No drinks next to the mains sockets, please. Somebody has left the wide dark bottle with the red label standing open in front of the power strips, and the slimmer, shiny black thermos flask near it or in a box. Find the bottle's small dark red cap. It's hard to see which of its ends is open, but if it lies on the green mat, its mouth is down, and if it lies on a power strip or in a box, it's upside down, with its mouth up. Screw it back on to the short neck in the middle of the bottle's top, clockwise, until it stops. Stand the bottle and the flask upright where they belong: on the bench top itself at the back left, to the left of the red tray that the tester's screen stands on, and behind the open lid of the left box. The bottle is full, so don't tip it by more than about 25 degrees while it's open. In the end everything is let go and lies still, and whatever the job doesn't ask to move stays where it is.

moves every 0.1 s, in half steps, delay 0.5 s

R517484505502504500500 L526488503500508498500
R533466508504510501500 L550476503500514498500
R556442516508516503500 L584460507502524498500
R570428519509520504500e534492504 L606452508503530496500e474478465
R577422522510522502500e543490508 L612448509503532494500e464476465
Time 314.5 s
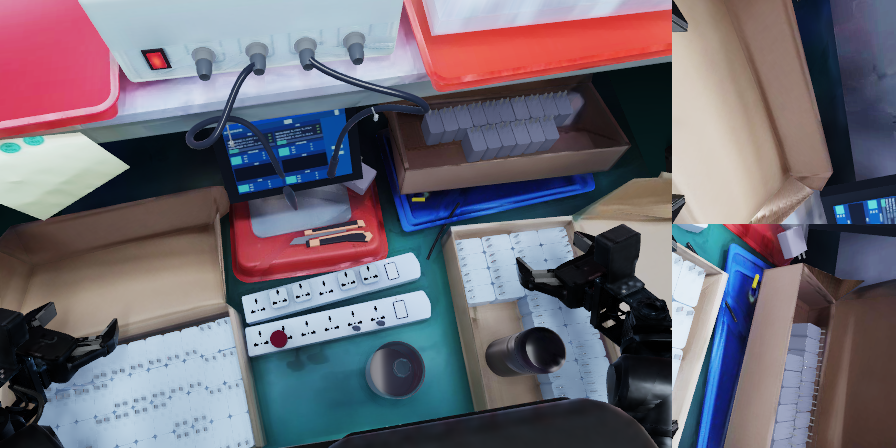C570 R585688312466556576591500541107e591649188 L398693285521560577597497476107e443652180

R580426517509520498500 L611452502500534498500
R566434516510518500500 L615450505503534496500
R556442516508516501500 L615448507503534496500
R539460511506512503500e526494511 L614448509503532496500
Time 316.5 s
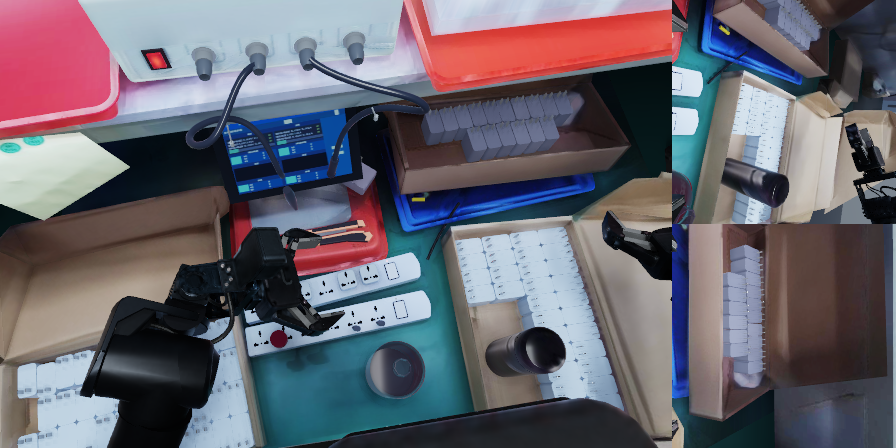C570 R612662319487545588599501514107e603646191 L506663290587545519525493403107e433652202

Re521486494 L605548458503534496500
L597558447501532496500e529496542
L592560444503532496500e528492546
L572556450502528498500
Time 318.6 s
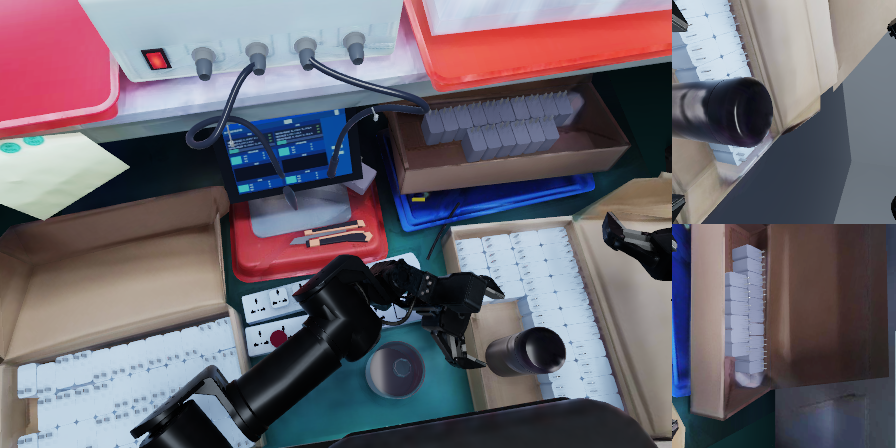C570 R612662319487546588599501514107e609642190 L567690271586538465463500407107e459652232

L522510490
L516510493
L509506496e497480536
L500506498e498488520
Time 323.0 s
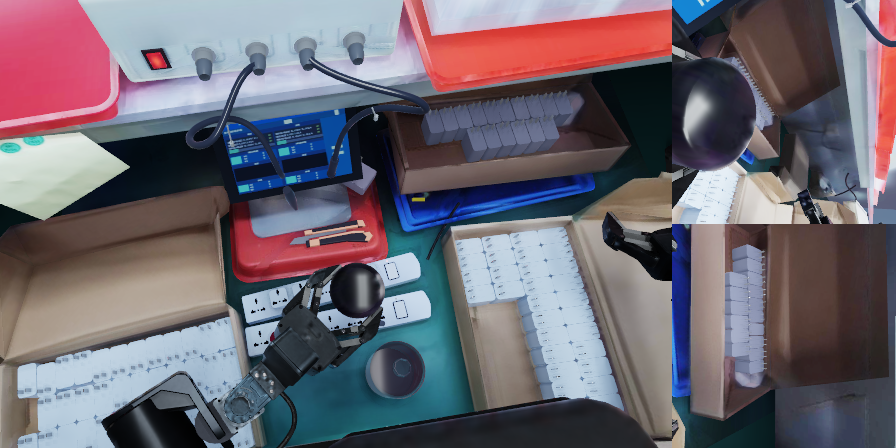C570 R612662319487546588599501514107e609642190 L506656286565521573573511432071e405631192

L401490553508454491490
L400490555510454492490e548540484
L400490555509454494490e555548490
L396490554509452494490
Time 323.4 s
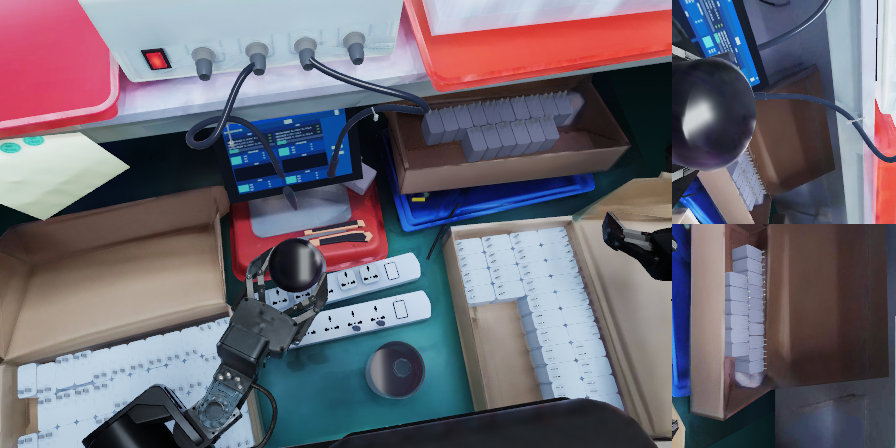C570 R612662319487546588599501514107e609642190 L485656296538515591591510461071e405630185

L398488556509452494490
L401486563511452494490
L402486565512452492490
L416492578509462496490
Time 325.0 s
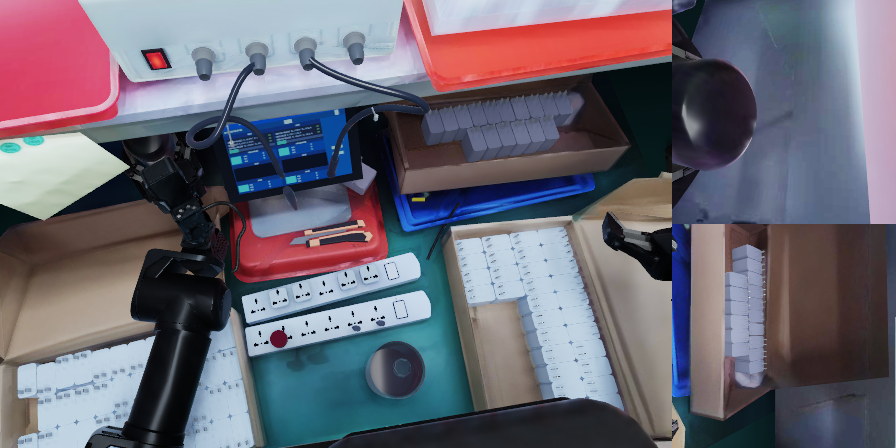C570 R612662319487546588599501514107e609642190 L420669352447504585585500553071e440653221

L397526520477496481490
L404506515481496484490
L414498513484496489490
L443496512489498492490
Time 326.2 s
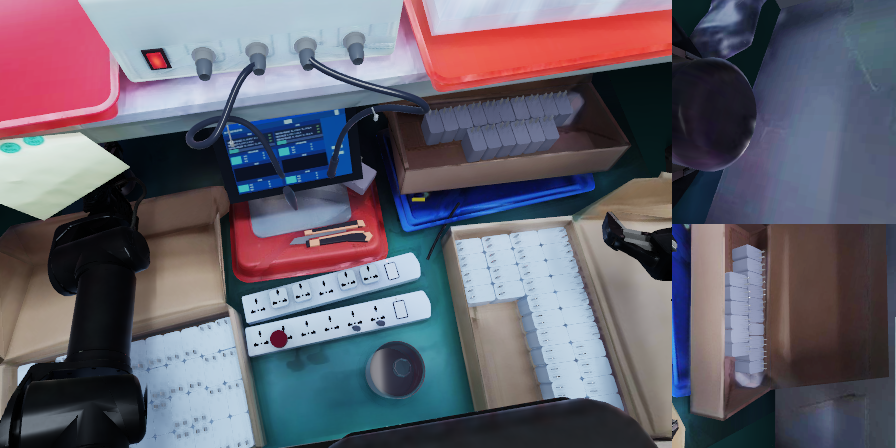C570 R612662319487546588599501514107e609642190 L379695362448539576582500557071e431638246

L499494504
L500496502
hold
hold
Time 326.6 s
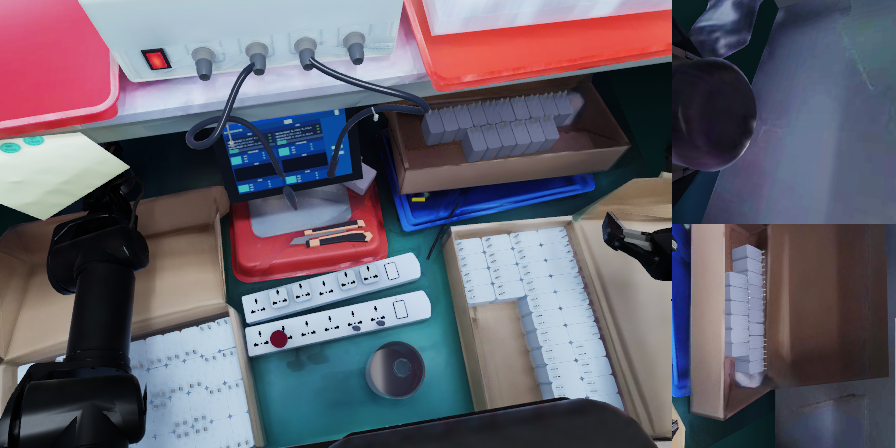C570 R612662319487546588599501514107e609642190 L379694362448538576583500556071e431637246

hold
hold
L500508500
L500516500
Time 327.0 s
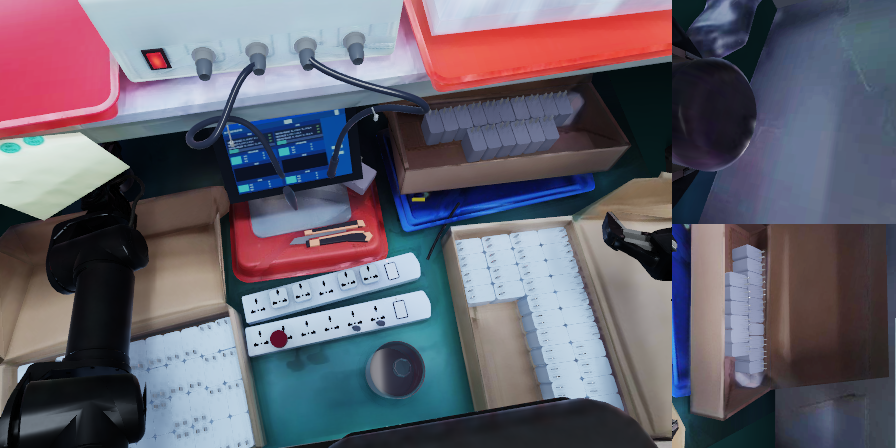C570 R612662319487546588599501514107e609642190 L379694363448538576582499557071e431637246

L502518500
L502514502
L502510502
L504508503
L504504503
L504504501
L504504501
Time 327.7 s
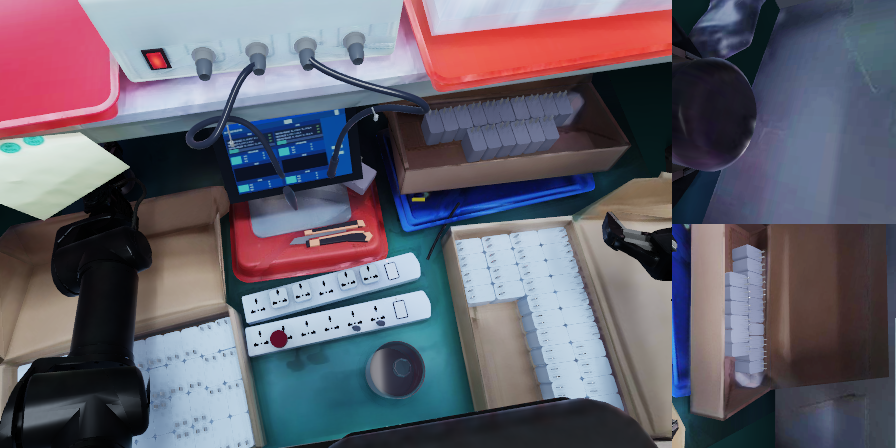C570 R612662319487546588599501514107e609642190 L379696362447537576582499557071e433636248

L504504501
L504504501
L504504501
L504504501
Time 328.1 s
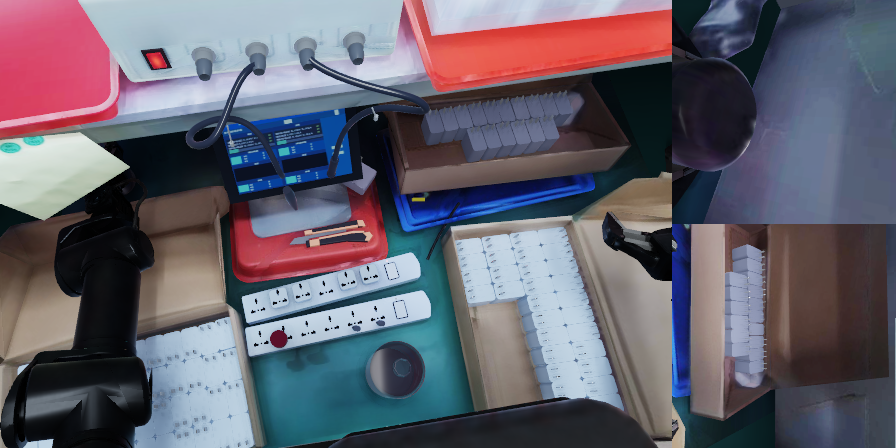C570 R612662319487546588599501514107e609642190 L378697363447537576582499557071e433635250

L504502499
L504502499
hold
L496502497
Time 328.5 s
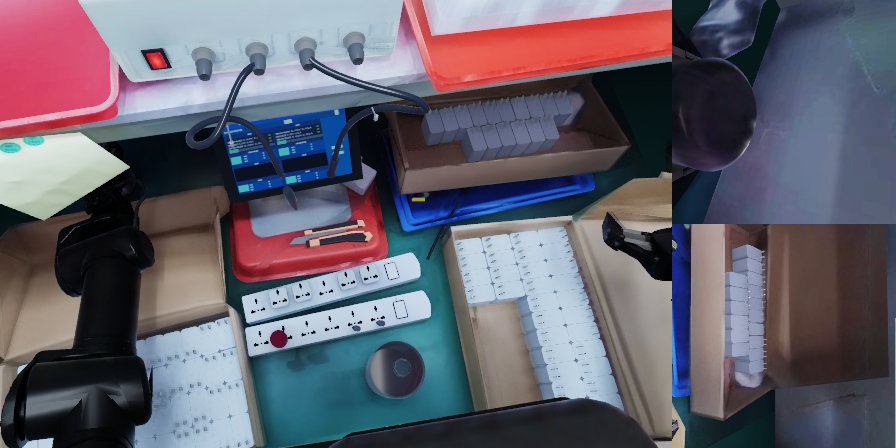C570 R612662319487546588599501514107e609642190 L378697363447537576582499557071e434635250

L496502497
hold
hold
L498502498498498500524
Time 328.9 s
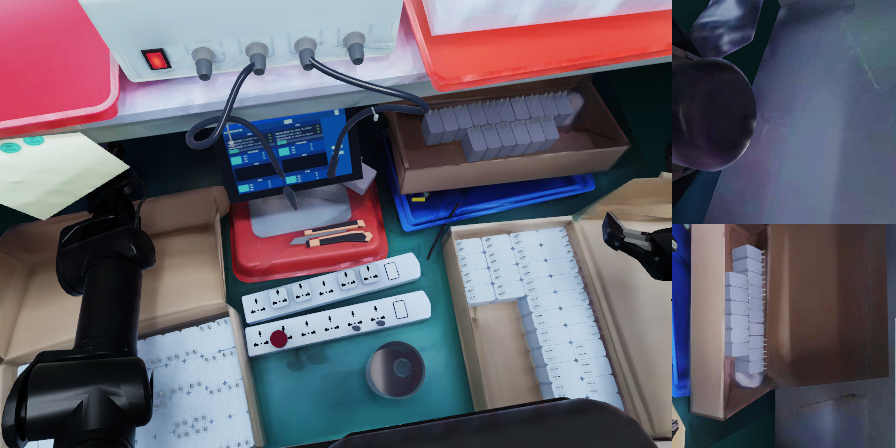C570 R612662319487546588599501514107e609642190 L379697363448537577583499556071e434635250

L498502498498498500524
L500502500500500500521
L502504500500500498506
hold
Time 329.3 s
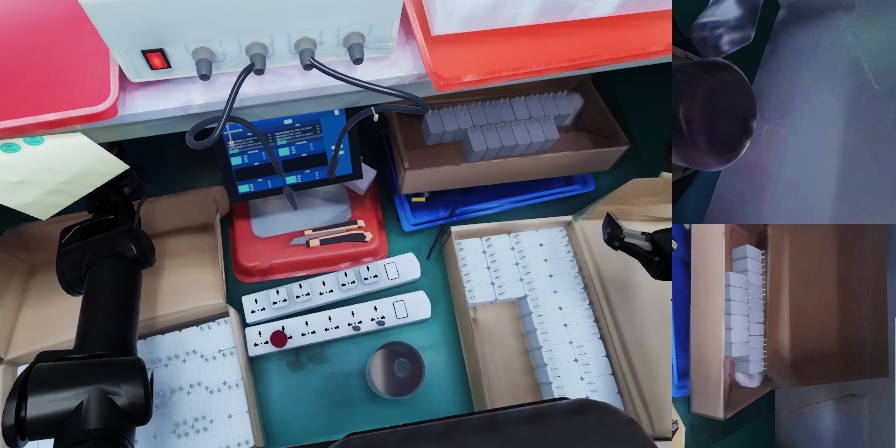C570 R612662319487546588599501514107e609642190 L379697363448537577583499556071e434635250

hold
hold
hold
hold
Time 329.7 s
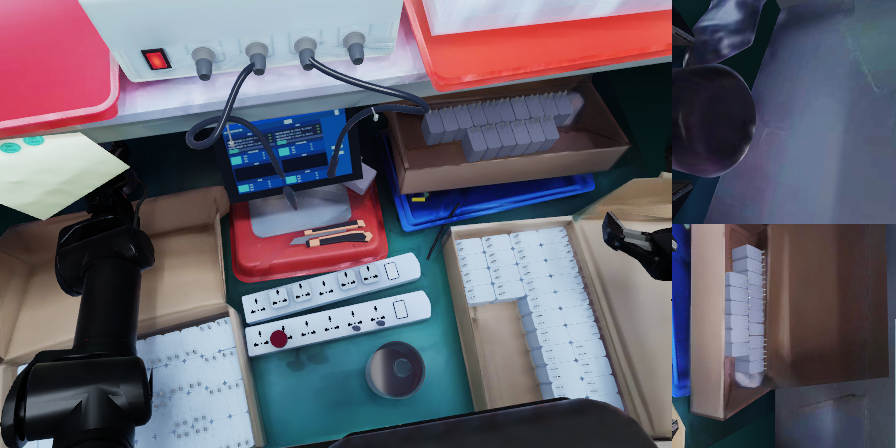C570 R612662319487546588599501514107e609642190 L379697363447537576582499557095e433635250

L514494478502500502500
L528488456505500505500
L547488421509502508500
L559488401509502508500
L565488392507514505500
L561488391504526503500
L553484388502530502500
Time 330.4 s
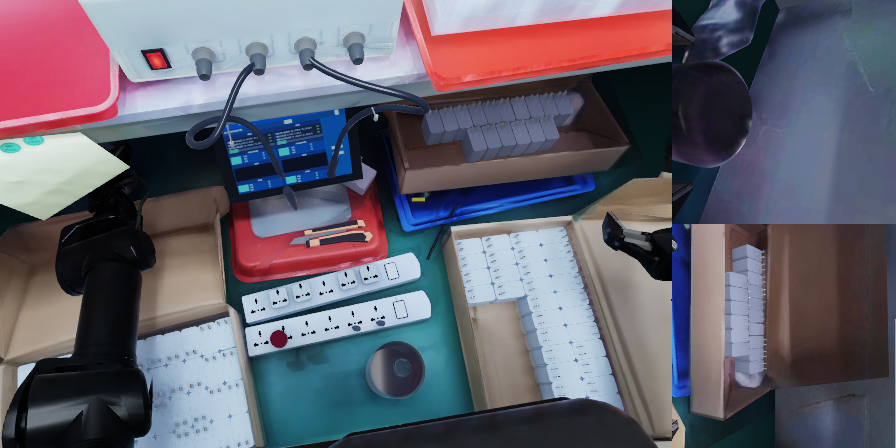C570 R612662319487546588599501514107e609642190 L381695361447536577582499558095e432639244

L553482388501530504500
L559488391501530504500e479478374
L564494394499532504500e487472384
L564506408484536509500
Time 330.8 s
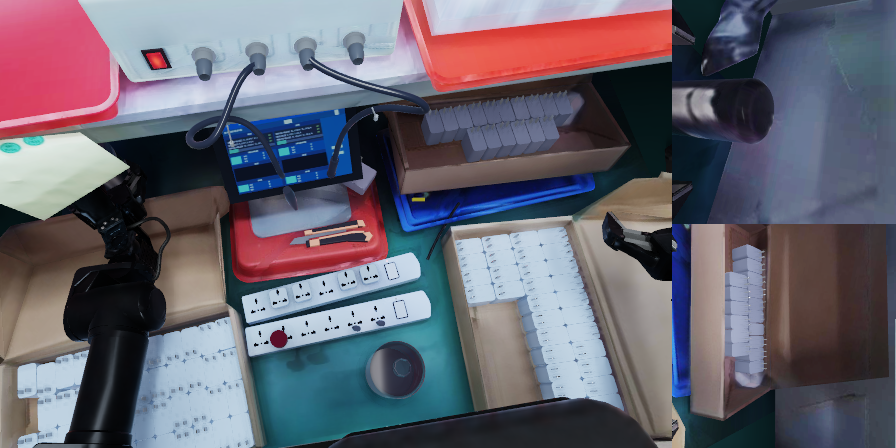C570 R612662319487546588599501514107e609642190 L391690346448528581584498555095e429649220

L563512424466542516500
L569510437464544518500
L576512441464544518500
L578520439462546517500
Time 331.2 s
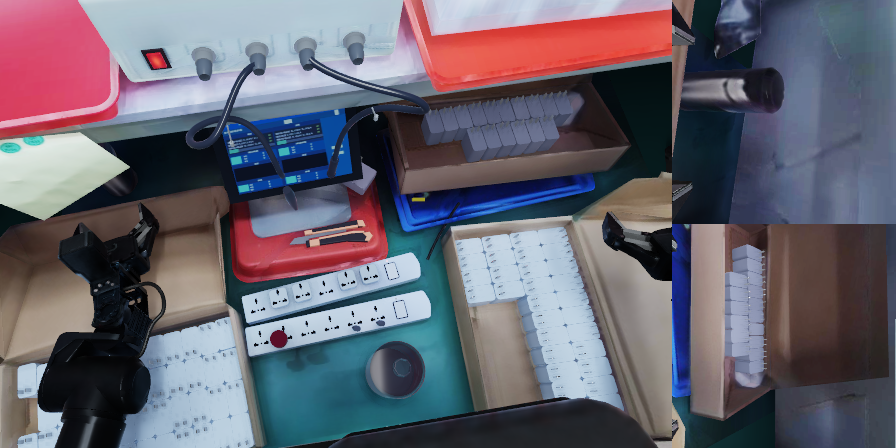C570 R612662319487546588599501514107e609642190 L405685323469525592595499532095e420644192

L578514443464546518500
L575516445466546518500e456448527
L580516444465546516500e465460536
L577514445465544516500
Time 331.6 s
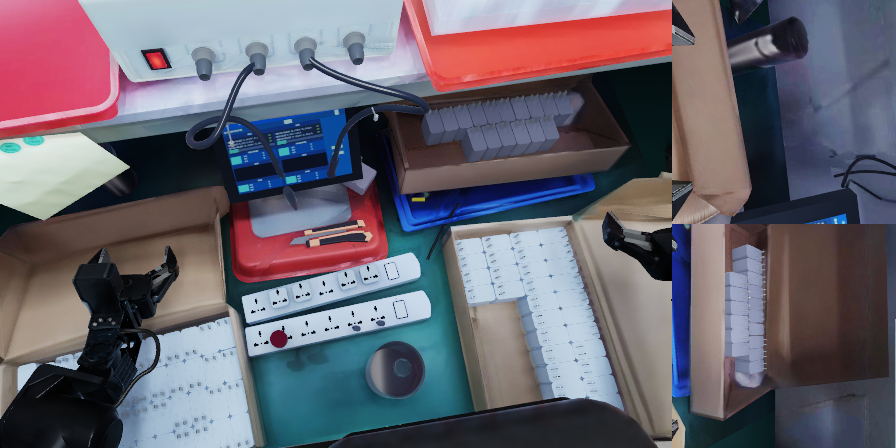C570 R612662319487546588599501514107e609642190 L418687308493543590599512502095e409632181

L577508449466546516500
L577510449466546516500
L576508453468546517500
L579506456468546517500
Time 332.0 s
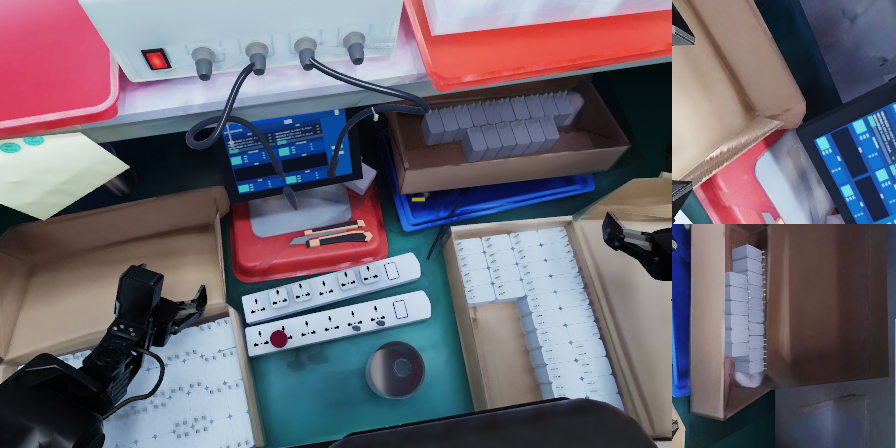C570 R612662319487546588599501514107e609642190 L434691296514566574592520465095e398620185

L581506456468546517500
L572504464475538512500
L560502472480532510500
L540504479484524509500
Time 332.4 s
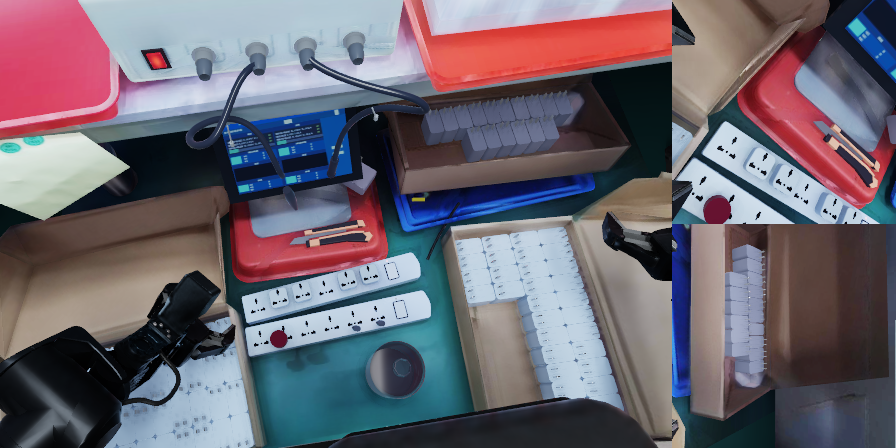C570 R612662319487546588599501514107e609642190 L448695283525585546572515433095e395617196

L531502487489518506500
L514502492495508503500
L504500499
hold
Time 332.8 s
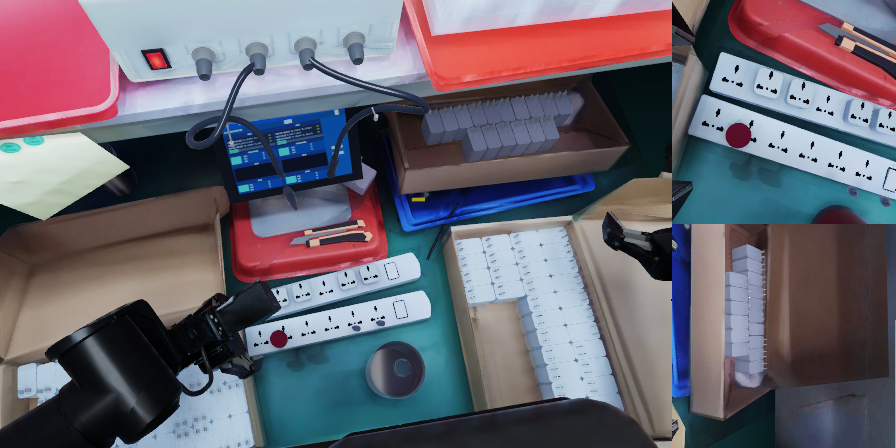C570 R612662319487546588599501514107e609642190 L461697274525595521551506414095e398624211

hold
hold
hold
hold
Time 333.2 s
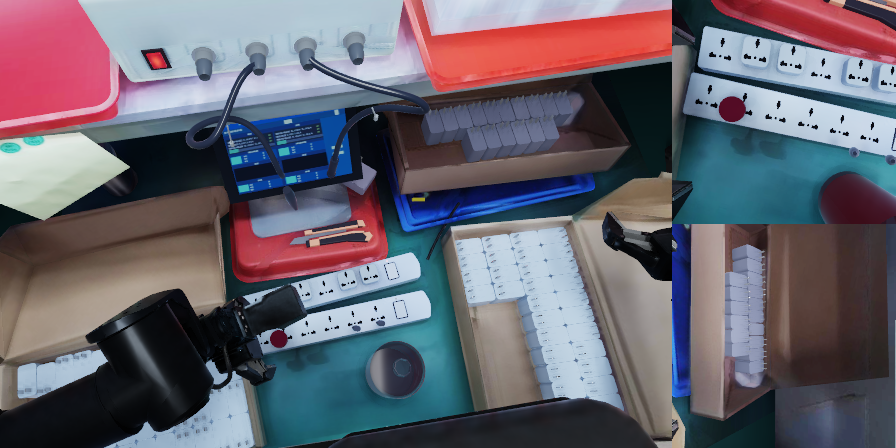C570 R612662319487546588599501514107e609642190 L468698271522597509540500408095e401625221

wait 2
L501520504500500500461
L505538507500502500461
L511562504498502500471
L515574509498500500491
L513574505
L512568500
L513552498
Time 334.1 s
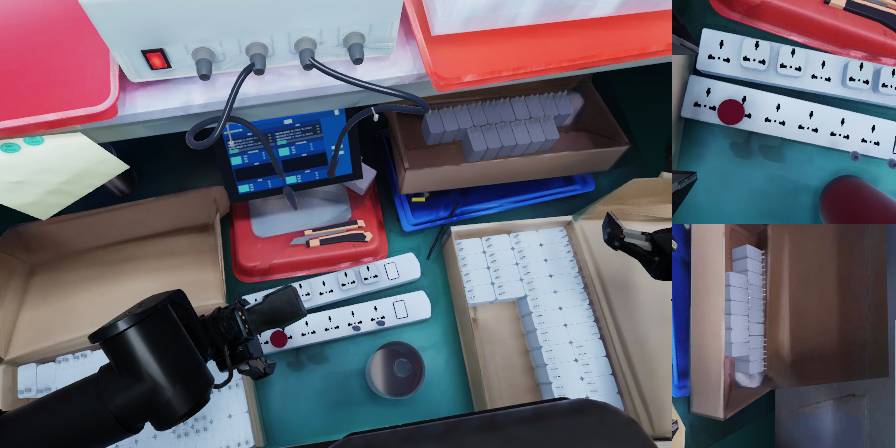C570 R612662319487546588599501514107e609642190 L468700272522597510539501408075e402626220

L511542498
L508532499
L507526497
L504514499
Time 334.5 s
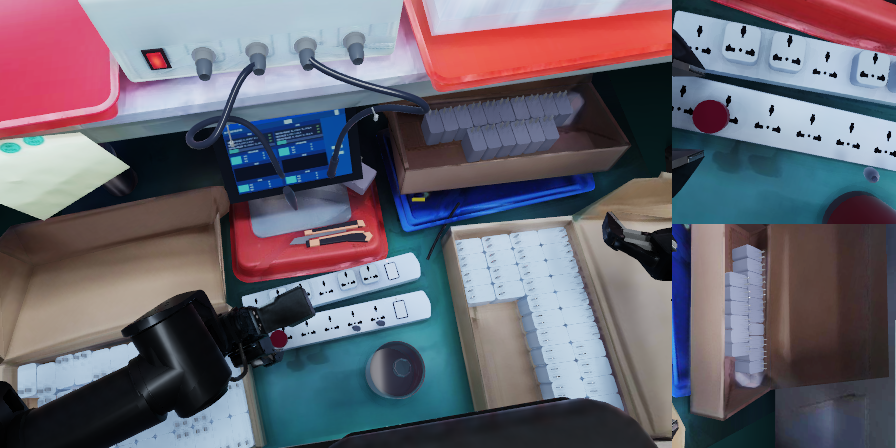C570 R612662319487546588599501514107e609642190 L470713274522597510539500408056e405630222

L505506497
hold
hold
hold
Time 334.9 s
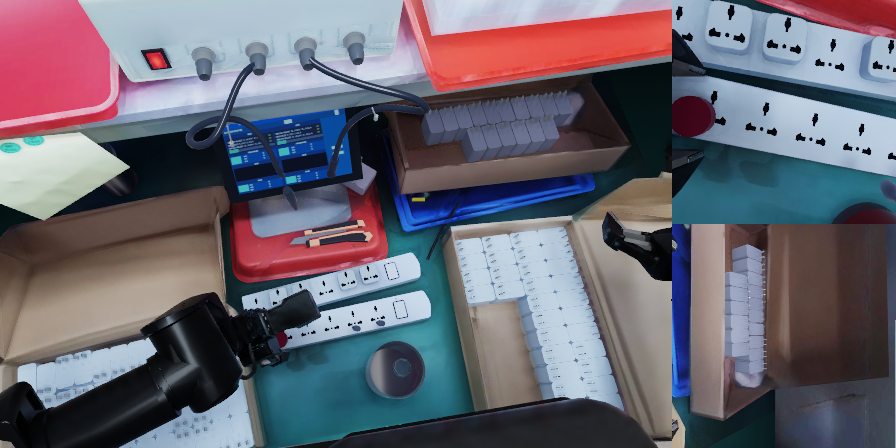C570 R612662319487546588599501514107e609642190 L471721274522597510539500408056e408633222

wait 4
R500500500500500500460 L500500500500500500460
R500500500500500500460 L500500500500500500460
R500500500500500500460 L500500500500500500460
R500500500500500500478 L500500500500500500470
R500500500500500500490 L500500500500500500470
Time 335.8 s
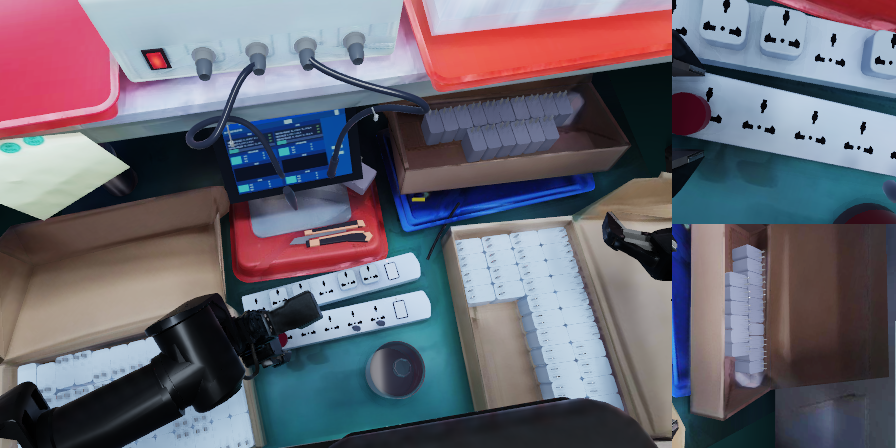C570 R612662319487546588599501514107e609642190 L472722274522597509539500408056e409634222

L500500500500500500470
hold
hold
hold
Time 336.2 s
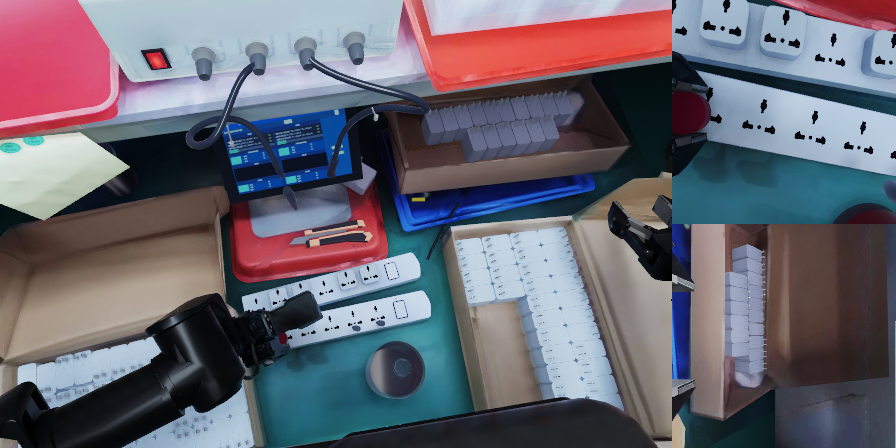C570 R612662319487546588599501514062e609642190 L472722274522597509539500408031e409634222

R481496492509488496500
R464494487518478493500
R444502471523468488500
R429500465529460485500
R422504459531456485500
R426504462532456483500
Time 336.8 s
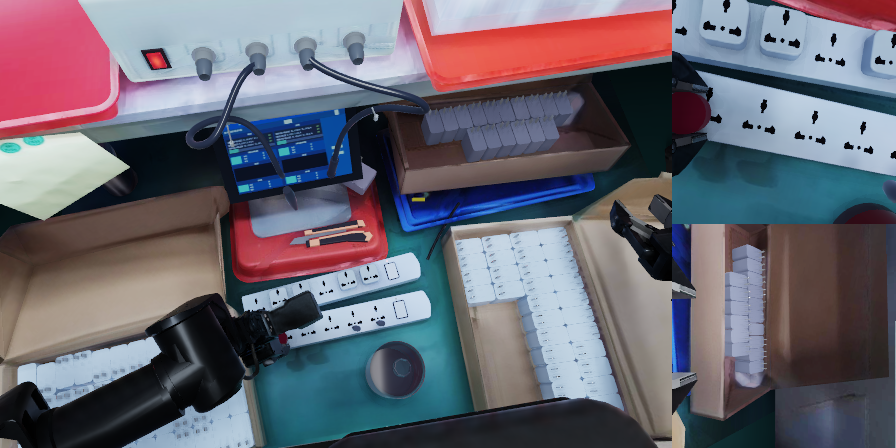C570 R611661319485544589599500516056e609641189 L472722274522597509539500408031e409634222

R427502464532458483500e514488499 L500474500501500496490
R427496468534456484500e520498514 L498448500501502492490
R425496468534454484500 L493420503509504471490
R426492472535456484500 L489406502515504450490
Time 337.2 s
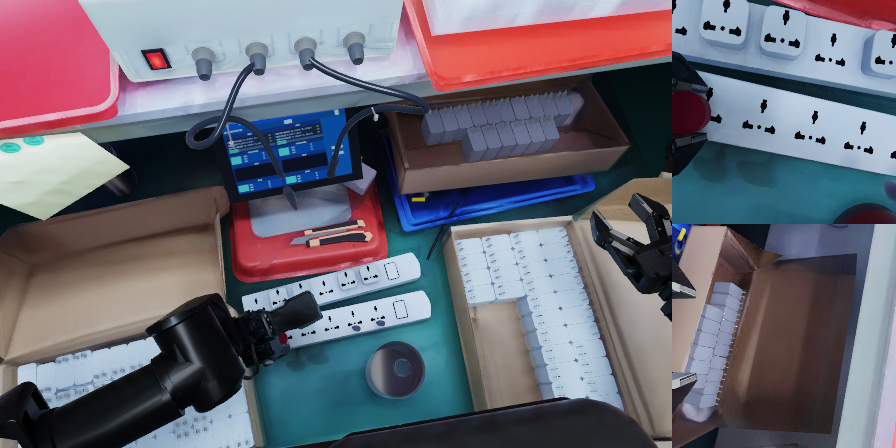C570 R599657314465526590590484540056e609637181 L472722274522597509539500408031e409634222

R426490472535456484500 L482408499514504446490
R425488474536456482500 L491412496514504446490
R427486476538456483500 L508422501514504444490
R427484476537456485500 L521430506514504446490
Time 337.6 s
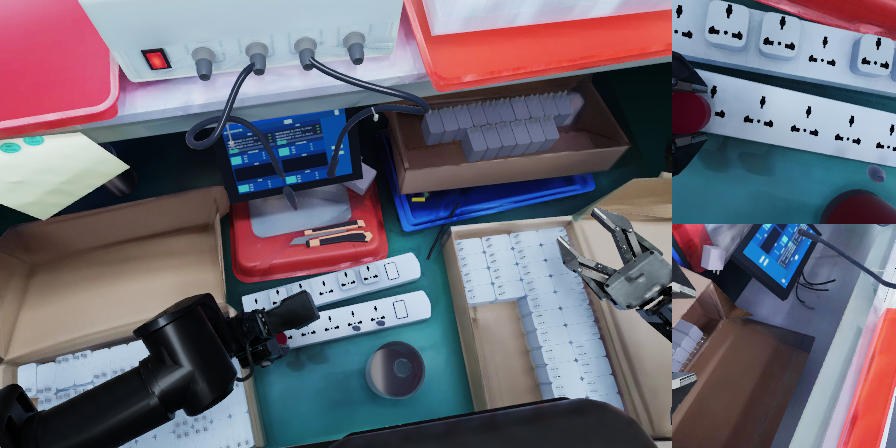C570 R585656307442512581573463558056e611635180 L472718273525596509538498408031e407632221

R425486476537456485500 L541438510514504446490
R425484476538456483500 L556440514514504444490
R425482476538454483500 L566442516513504441490
R425482476540454483500 L566440516515506442490
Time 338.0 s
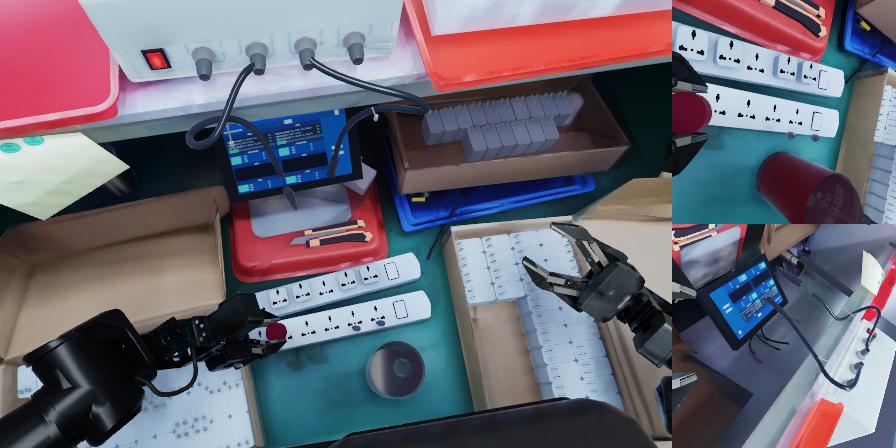C570 R569654300420502559546439565056e614638189 L474697274563576517533495406031e393615207

R425482476540454483500 L566440518514504444490
R425482476539454485500 L567440521514504444490e579596500
R424488480539454485500 L570436519515504442490e597598506
R424496484539454485500 L567436523513502439490
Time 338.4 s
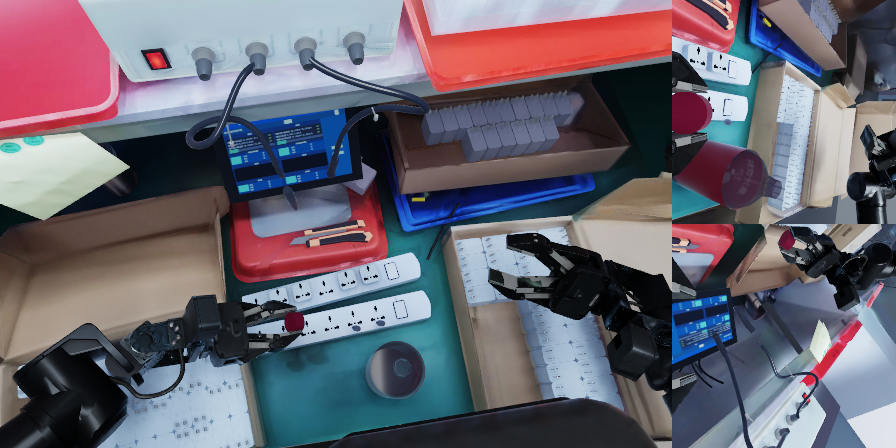C570 R552652292404502526513417553056e616642205 L485680276591536521525493403031e395618204

R432500492535462486500 L558446519513504450490
R441502499528468489500 L550456517512504459490
R457502500520476493500 L534466514507502471490
R469500502515484495500 L524476511506502479490
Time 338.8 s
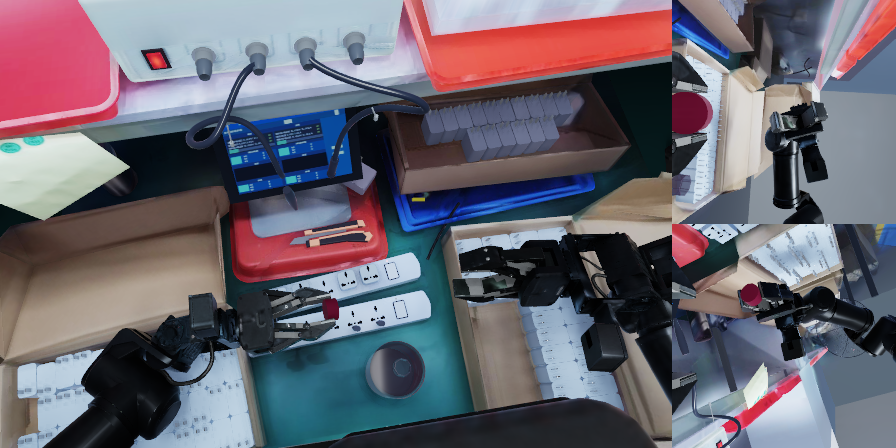C570 R537651286401511494488405529056e615644223 L500667279598492517517495402031e408636204

R484500501509492498500e498492524 L511488506504500489490
R492496501e504492511 L505496505
hold
hold
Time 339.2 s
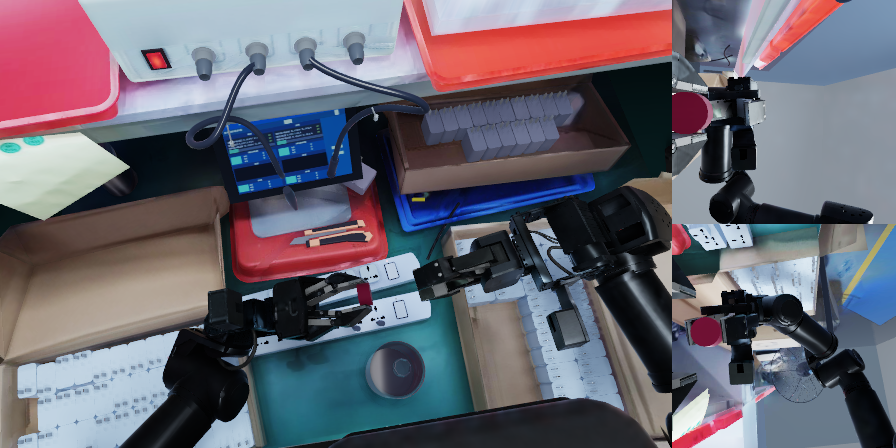C570 R525652283407524473474403503056e610644239 L511656282590458513513498401031e426649208

hold
hold
hold
hold
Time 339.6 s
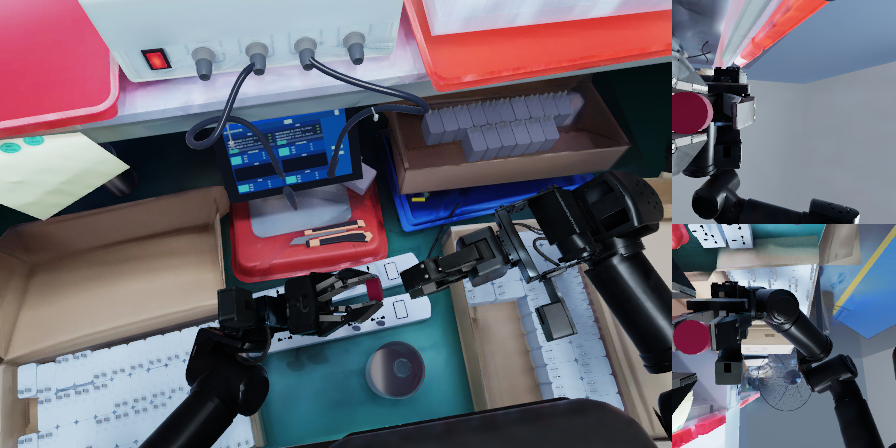C570 R522652284409527469473404496056e609643244 L514654283587451512513499401031e432652209

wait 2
R490504500500500500494
R478506500500500500494
R466506498
R460508497
R464506497
R468504496e493502505
R482504499e503496505
hold
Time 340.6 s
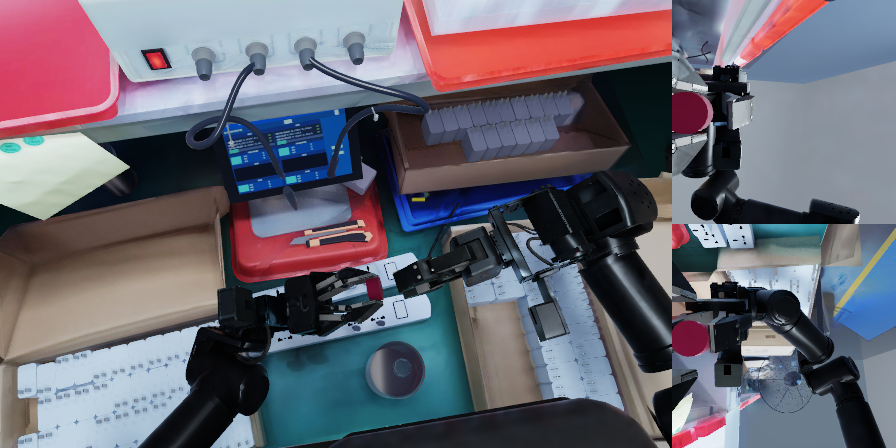C570 R520653284409528469472404496051e607644245 L514654283587451512513499401031e432652209

hold
hold
hold
R500500500500500500460
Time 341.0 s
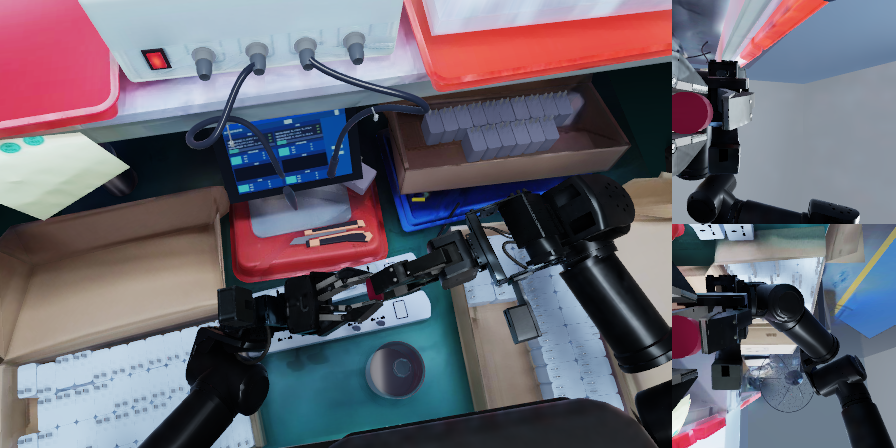C570 R513655283409527469473404497050e603646245 L513654283587451512513499401031e432652209

R500500500500500500460
R500500500500500500462
R500500500500500500469
R500500500500500500469
R500500500500500500469
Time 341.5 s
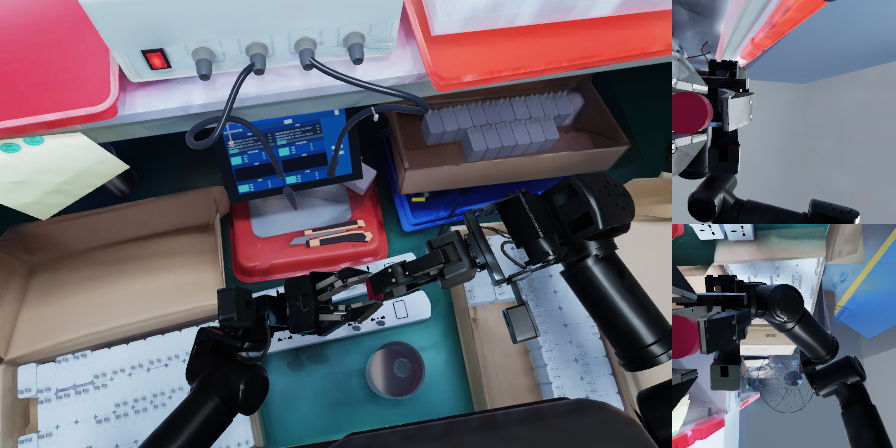C570 R513655283409527469473404496044e604645246 L513654283587451512513499401031e432652209

hold
hold
hold
hold
